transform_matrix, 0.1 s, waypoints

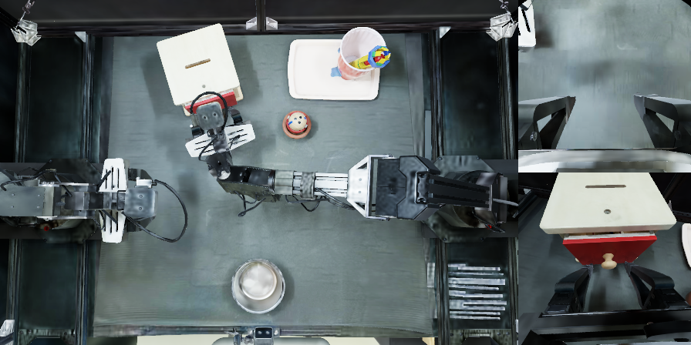R 206 109 36, 78 21 -59, 27 -96 2, 61. L 2 229 137, 0 -43 -90, -100 1 0, 61. Camera 3 -6 849, 8 1 -100, 0 -100 -1
right matrix: 0.563 0.274 0.779 0.206 0.173 -0.962 0.213 0.109 0.808 0.015 -0.589 0.036; gripper: 0.061
left matrix: -0.007 -1.000 -0.003 0.002 -0.903 0.008 -0.429 0.229 0.429 0.000 -0.903 0.137; gripper: 0.061

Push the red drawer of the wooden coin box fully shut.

right matrix: 0.559 0.297 0.774 0.221 0.170 -0.955 0.244 0.117 0.811 -0.005 -0.584 0.052; gripper: 0.062
left matrix: -0.005 -1.000 -0.004 0.001 -0.904 0.006 -0.428 0.229 0.428 0.001 -0.904 0.136; gripper: 0.063
